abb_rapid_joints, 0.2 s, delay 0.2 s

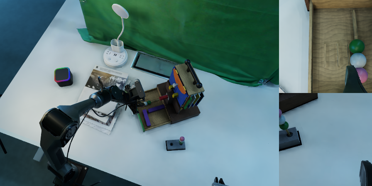R joints 9 16 -17 -4 41 5, 165 -280 162, 80 8 -60, 10 -100 0, 12. L joints -18 106 -64 -44 28 74, 403 115 69, 37 -47 -80, -79 -61 -1, 29. Camera 31 -19 1020, 39 15 -91, 35 -94 0
T_ROB_R: MoveAbsJ [9.4,16.4,-16.7,-4.2,41.2,5.1], vmax, fine, tool0;
T_ROB_R: g_MoveTo 11.5;
T_ROB_L: MoveAbsJ [-17.7,105.8,-63.9,-44.2,28.4,74.4], vmax, fine, tool0;
T_ROB_L: g_MoveTo 29.3;

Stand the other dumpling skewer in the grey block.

T_ROB_R: g_MoveTo 11.3;
T_ROB_L: MoveAbsJ [-17.3,105.2,-63.7,-46.3,28.7,75.2], vmax, fine, tool0;
T_ROB_L: g_MoveTo 28.2;
